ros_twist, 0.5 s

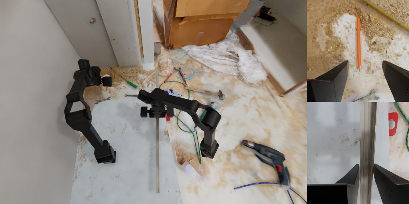R 210 -8 154, -2 -2 -100, -7 -100 2, 16. L 467 344 192, 48 -10 -87, -16 -99 2, 46. Camera -97 18 951, 46 -1 -89, -6 -100 -2

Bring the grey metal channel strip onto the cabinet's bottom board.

right_twist: {linear: {x: -0.039, y: 0.050, z: -0.087}, angular: {x: -0.01, y: 0.01, z: 0.20}}
right_gripper: {position: 0.000}
left_twist: {linear: {x: 0.000, y: 0.000, z: 0.000}, angular: {x: 0.00, y: 0.00, z: 0.00}}
left_gripper: {position: 0.047}
